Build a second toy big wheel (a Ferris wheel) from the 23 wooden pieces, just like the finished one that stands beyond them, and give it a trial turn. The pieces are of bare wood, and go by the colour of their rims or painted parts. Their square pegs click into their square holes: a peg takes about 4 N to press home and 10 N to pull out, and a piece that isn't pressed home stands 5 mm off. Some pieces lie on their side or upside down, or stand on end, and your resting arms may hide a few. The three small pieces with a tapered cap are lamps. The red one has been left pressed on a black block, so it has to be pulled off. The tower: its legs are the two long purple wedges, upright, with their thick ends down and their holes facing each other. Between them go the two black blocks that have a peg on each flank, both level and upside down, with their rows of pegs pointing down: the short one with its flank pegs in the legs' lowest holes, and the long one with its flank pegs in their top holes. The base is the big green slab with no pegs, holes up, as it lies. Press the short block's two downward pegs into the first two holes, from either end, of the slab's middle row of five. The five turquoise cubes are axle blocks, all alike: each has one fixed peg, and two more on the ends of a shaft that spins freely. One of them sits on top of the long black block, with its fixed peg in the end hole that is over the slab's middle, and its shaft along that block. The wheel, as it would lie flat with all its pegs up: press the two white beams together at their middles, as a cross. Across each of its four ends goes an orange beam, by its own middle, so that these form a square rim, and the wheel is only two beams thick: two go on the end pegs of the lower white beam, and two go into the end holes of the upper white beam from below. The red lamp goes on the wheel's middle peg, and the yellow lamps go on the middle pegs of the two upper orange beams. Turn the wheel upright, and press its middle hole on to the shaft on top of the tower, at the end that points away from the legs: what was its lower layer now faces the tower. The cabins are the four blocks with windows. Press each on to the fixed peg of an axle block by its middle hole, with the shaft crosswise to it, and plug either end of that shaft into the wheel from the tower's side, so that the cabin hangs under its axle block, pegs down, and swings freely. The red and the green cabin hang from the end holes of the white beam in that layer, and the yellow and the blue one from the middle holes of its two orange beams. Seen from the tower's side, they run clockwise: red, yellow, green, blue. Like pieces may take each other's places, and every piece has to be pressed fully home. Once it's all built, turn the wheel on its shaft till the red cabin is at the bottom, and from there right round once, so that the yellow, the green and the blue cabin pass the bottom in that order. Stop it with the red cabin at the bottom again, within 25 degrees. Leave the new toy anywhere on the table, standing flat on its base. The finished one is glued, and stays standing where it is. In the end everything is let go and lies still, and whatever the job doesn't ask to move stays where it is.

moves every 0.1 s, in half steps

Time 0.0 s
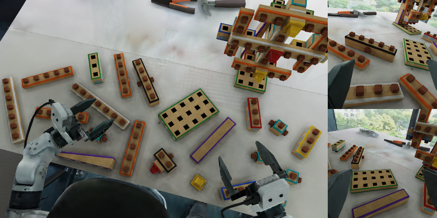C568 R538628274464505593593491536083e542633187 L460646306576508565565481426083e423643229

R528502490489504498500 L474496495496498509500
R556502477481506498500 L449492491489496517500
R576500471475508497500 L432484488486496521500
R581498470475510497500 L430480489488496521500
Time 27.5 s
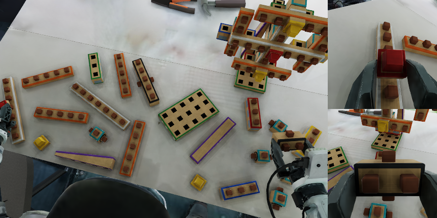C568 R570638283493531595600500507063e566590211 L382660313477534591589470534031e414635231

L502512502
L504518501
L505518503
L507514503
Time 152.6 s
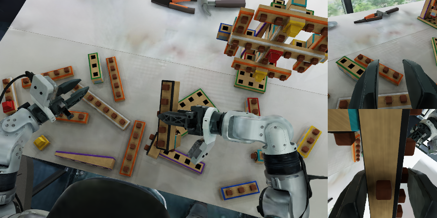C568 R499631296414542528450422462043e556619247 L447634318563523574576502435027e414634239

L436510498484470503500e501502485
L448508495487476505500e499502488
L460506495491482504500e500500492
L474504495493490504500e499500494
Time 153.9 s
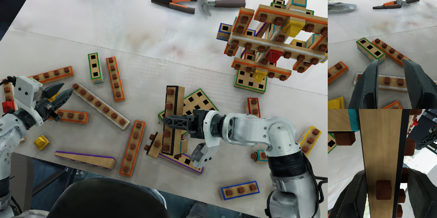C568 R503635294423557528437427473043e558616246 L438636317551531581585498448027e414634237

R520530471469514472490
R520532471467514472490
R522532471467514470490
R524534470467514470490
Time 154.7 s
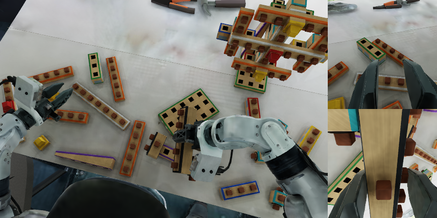C568 R511645284454588512412453508043e560606246 L438636317550531581585498448027e414634237

R531534473468516468490
R529532473468516468490
R528534471469516470490
R528532471470516468490
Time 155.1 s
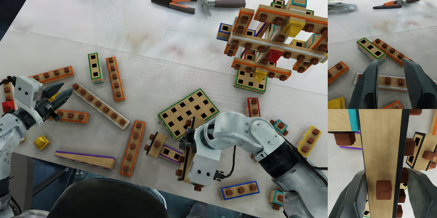C568 R516650279472596498406473523043e559605248 L438636317550531581585498448027e414634237

R529532473470514468490
R529530473470514468490
R531530475470516468490e486482520
R530528477473516471490e485478518
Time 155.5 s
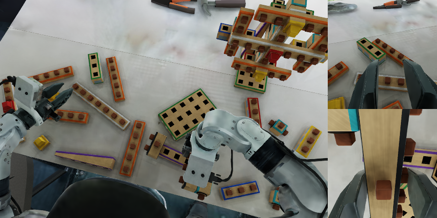C568 R520654275490598483405496532043e557604251 L438636317550531581585498448027e414634237

R524524480479512478490
R517528484485508487490
R513522493492504490490
R510520498496504491490e492488510
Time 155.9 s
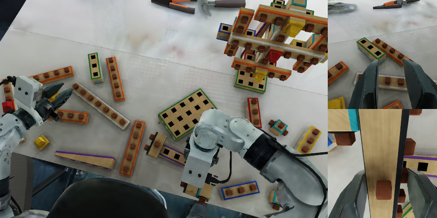C568 R521657272496597475407505536043e555603253 L438636317550531581585498448027e414634237

R510522500496504493490e490484510
R510522498496504493490
R509524494494504493490
R508516498497502495490
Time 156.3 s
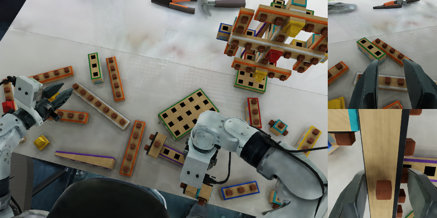C568 R522661271499596473408509537043e554601255 L438636317550531581585498448027e414634237

R509512502
R509508502e497492503
R507506503e497490503
R506504501
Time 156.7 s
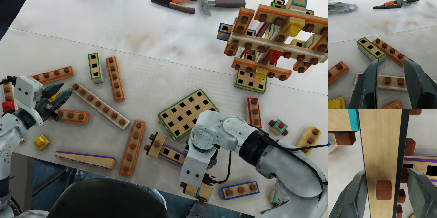C568 R522661272500596473408510538043e553600255 L438636317550531581585498448027e414634237

R506504499
R504502501
hold
hold
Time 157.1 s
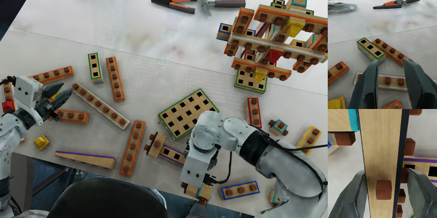C568 R523662272500596472408511538043e553600255 L438636317550531581585498448027e414634237

hold
hold
hold
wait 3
R499502504
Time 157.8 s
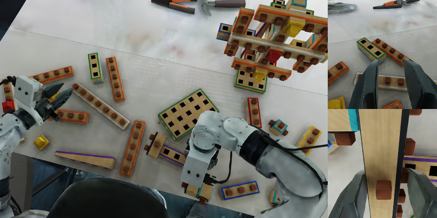C568 R523662272500596473408511537043e553600255 L438636317550531581585498448027e414634237

R500502508
R500502508
R501502506
R500506502e493490506
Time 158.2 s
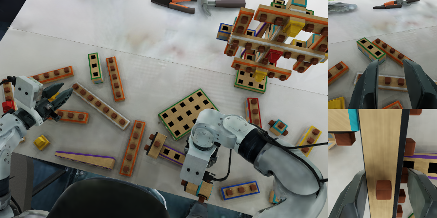C568 R523662273500596473408511537043e552601256 L438636317550531581585498448027e414634237

R500512500e492490508
R500512498
R499512494
R498506500
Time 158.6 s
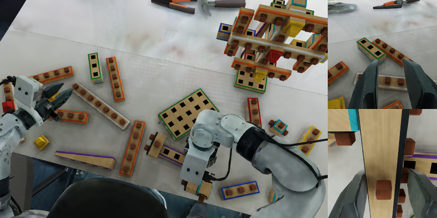C568 R523664274501596473408511537043e551600257 L438636317550531581585498448027e414634237

R497504503
R497502503
R497502503
R497502503
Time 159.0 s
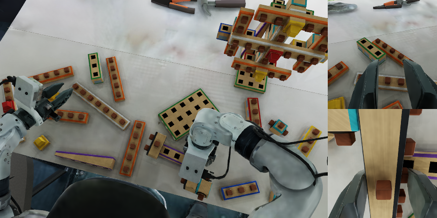C568 R522664275501596473408511537043e550600258 L438636317550531581585498448027e414634237

R495502503
R495502503
R495500503e491492506
R496500501e493490506
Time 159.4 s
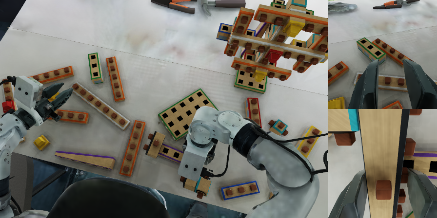C568 R522664276501596473408511537043e549600258 L438636317550531581585498448027e414634237

R498502498
R499504494510502506490
R499502494521504510490
R501502494531502512490
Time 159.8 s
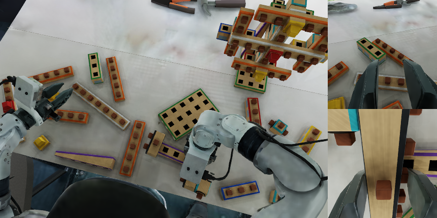C568 R522664275496598481408504539043e552597256 L438636317550531581585498448027e414634237

R501502494531502512490
R500504492531502512490
R498504492531502512490
R498504490520500508490
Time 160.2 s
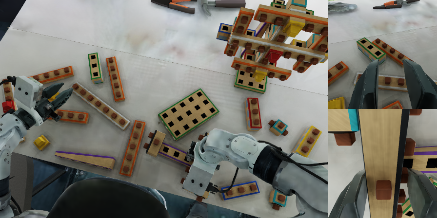C568 R523664275489599500409490541043e558596249 L438636317550531581585498448027e414634237

R500504490509500504490
R500504492
R501502494
R501502494
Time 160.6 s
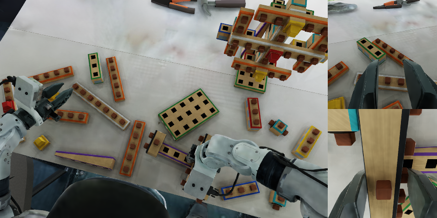C568 R522664274488599503409488540043e559596247 L438636317550531581585498448027e414634237

R501504496
R501504496
R501504496
hold
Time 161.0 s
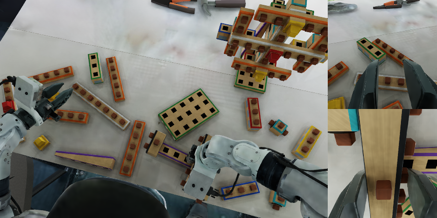C568 R522665274488599503409488540043e559596247 L438636317550531581585498448027e414634237

hold
hold
hold
R500502498
R500504498
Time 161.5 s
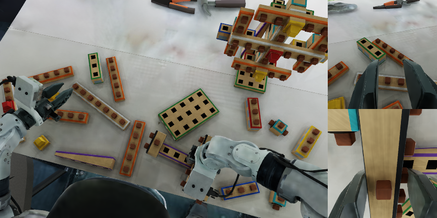C568 R523665273488599502409488540043e559596247 L438636317550531581585498448027e414634237

R500508498
R500510498
R499512496498500498490
R499514494
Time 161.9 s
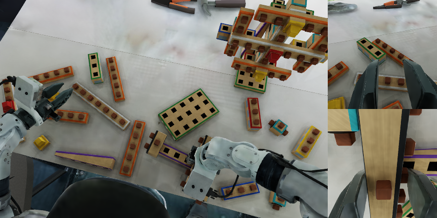C568 R523666273488599503409488541043e559596247 L438636317550531581585498448027e414634237

R499512494
R499508494
R500504498
R498500502500498500490
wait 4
R498500498500500500525
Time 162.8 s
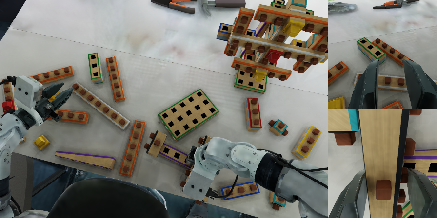C568 R522666273489599502409489540045e559597248 L438636317550531581585498448027e414634237

R500500498500500500525
R502494500500500500520
R502486502
R506456501
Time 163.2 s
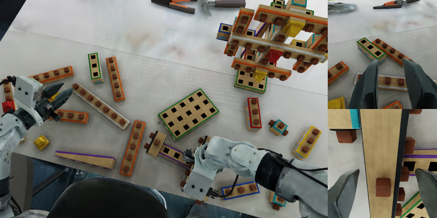C568 R523665274489599503409489540066e559596247 L438636317550531581585498448027e414634237

R508430498
R503444495
R496476491
R497494495
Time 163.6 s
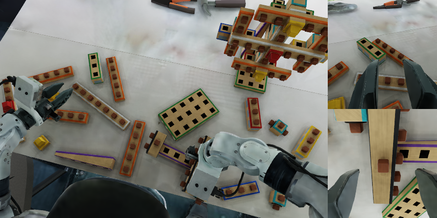C568 R524658273489599503409489540066e560592245 L438636317550531581585498448027e414634237

R500496498
hold
hold
hold
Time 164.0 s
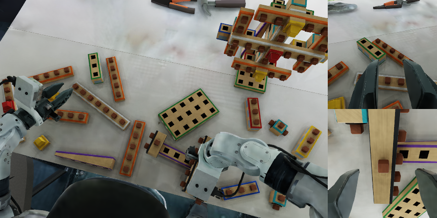C568 R524657273489599502409489540066e560592245 L438636317550531581585498448027e414634237

hold
R498494500e502502498
R496484501e505508495
R494472501e507514492
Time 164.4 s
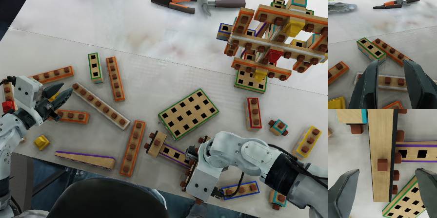C568 R523656273489599502409489541066e561592244 L438636317550531581585498448027e414634237

R495460503e510518490
R497454503e510518488
R500456502e510516488
R503466503e506510490
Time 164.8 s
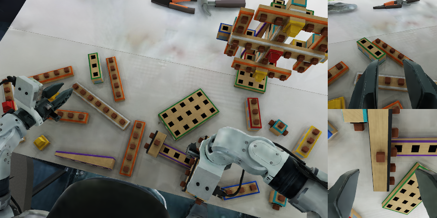C568 R523650273489599502410489541066e562595242 L438636317550531581585498448027e414634237

R503480503e503504495
R500492502
hold
hold
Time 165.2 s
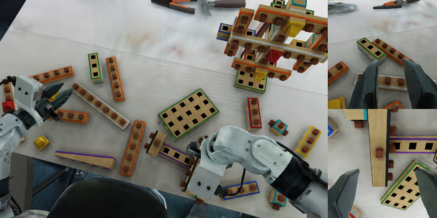C568 R523647273489599503409489540066e563596241 L438636317550531581585498448027e414634237

hold
R511500502500512510500 L500512484497514507518
R519496504502526520500 L501520469493528516518
R524494507504534526500 L499526459493536522509
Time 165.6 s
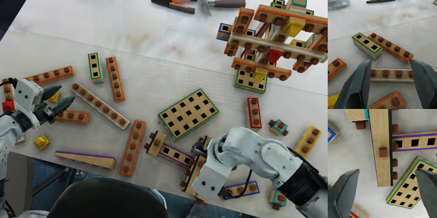C568 R525647273484599504413485546066e564596238 L437638314554535576581501442044e412632235

R521492510504534528500 L501526459493538522500
R521492510502534528500 L501528457491538523500
R523492509503534530500 L499526457491538523500
R523492509505534530500 L499528457491538523500
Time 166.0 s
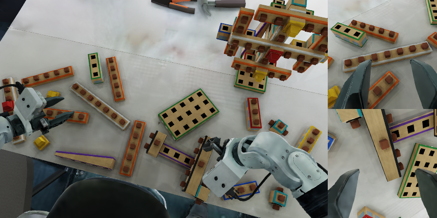C568 R531647274468594511431469566066e566594229 L438643306566549557562508422044e409626233

R523492509505534530500 L499528457492538520500
R521490510504534528500 L499530457491538523500
R523492509504536528500 L496530456491536523500
R525492509503536530500 L496530456491536523500
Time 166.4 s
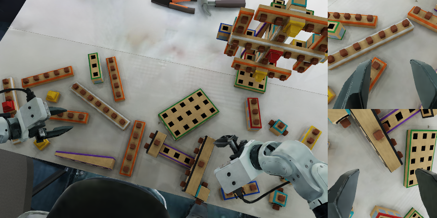C568 R535646275457588521453458578066e567592223 L438648298569561539541510409044e407622233

R526494508503536530500 L496530456491536523500
R527492510503536530500 L496530456491538523500
R526492508502536528500 L496530454489538523500
R526492508504538528500 L494530454489538523500
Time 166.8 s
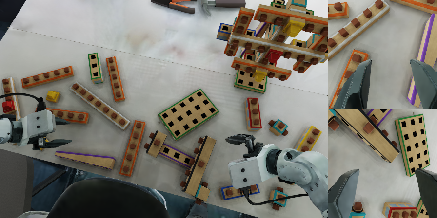C568 R540645276449579533479451585066e567591219 L438652290567572519517510402044e406619234

R528492508504538528500 L494530454489538523500
R528492508503538530500 L494530454489536523500e492462508
R529492510503538530500 L494530452489536523500e492458510
R531492510503538530500 L498528453490536521500
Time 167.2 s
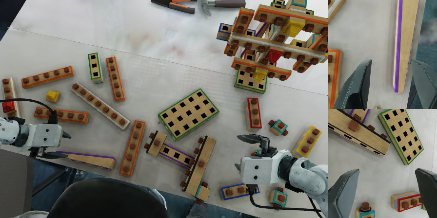C568 R544644277445570546507449586066e566590217 L437658282556583498493503400044e405613236

R533492509504538528500 L501526459492536518500
R535492509504538528500 L498520472495524513500
R534492507502540528500 L497510486497510507500e500476508
R534492507502540528500 L499504496e499476506
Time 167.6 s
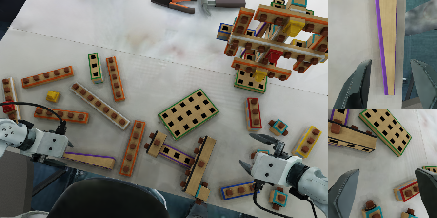C568 R548643278445559559534452580066e566590215 L437661277548587489479499402044e405610237

R534494507502540528500
R536494506504538528500 L503498503
R538494506504540526500
R538492506502540526500
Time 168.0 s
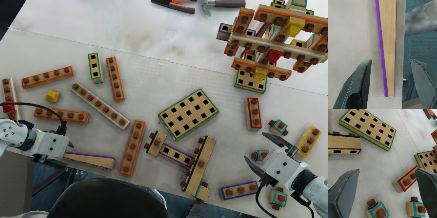C568 R553642280450551570556457571066e566590214 L438661277549586489479500402044e405608238

R536494506502540528500
R536494504502538528500 Le502484508
R536494504502538528500 Le500482508
R536496504502538528500
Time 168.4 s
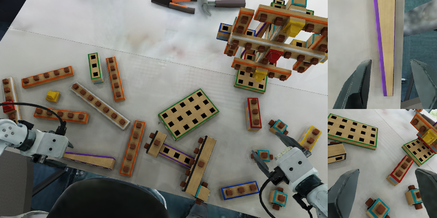C568 R558641281460542581577467555066e566590214 L437661277549586489479499402044e405606238

R538496504502540528500
R537496502500540529500
R535496500500540529500
R535498500499536525500
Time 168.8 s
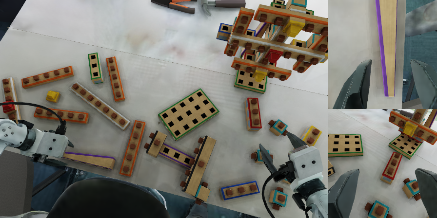C568 R564639283474534590593483533066e566590213 L438661277550586489479500402044e405606238

R533502499498532521500
R528502498498528517500
R520506496498518511500
R519506494498516511500
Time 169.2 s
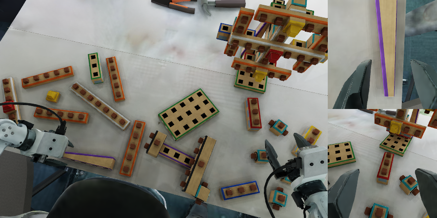C568 R567638284484531594598493520066e566590213 L437661277549586489479500402044e405606238

R521506495499518513500
R522502497499522515500
R518502498499520513500 Le501490506
R511506495497512507500 Le501490506
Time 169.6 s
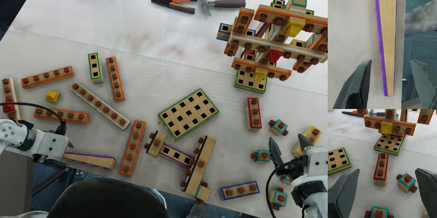C568 R569638284491530595600500509066e566590213 L437661277549586489479499402044e405606239

R509506494496506501500
R507506492
R507506492
R505504495
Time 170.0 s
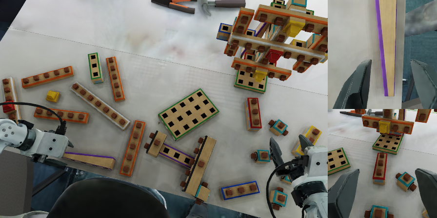C568 R570638284492530595600501508066e566590213 L437661277549586489479500402044e405605239

R503504495
R503504495
hold
hold
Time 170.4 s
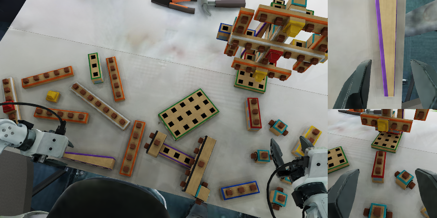C568 R570639283493531595600500507066e566589213 L437661277549586489480500402044e405605239

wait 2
L508514500498502500500
L514524499
L516530497
L510528492
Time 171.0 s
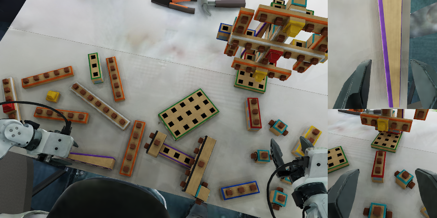C568 R570639283493531595600500507066e566589213 L440664278550586489479500402044e405605241

L505524493
L505522493
L507520494
L509520494
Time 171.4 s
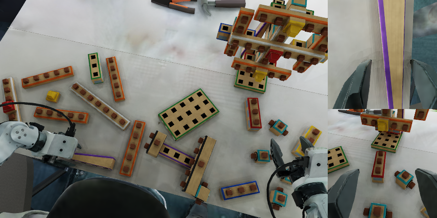C568 R570639283493531595600500507066e566589213 L441666278549586489479499402044e406607242

L508520492
L507516494
L503510495
L501504496
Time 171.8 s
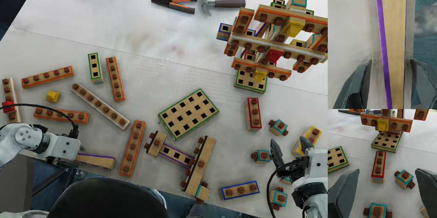C568 R570639283493531595600500507066e566589213 L442669277549586489479499402044e406608242

L502502498500502500460
L502502498500502500460
L502500500502502500471
L502502498500502500480
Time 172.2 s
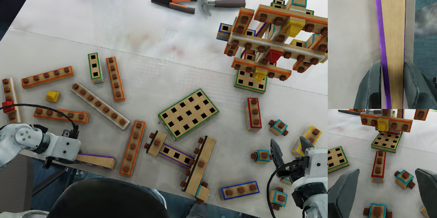C568 R570639283493531595600500507066e566589213 L442669277549586489479499402021e406608242

L502502498500502500480
L502502498500500500480
hold
hold
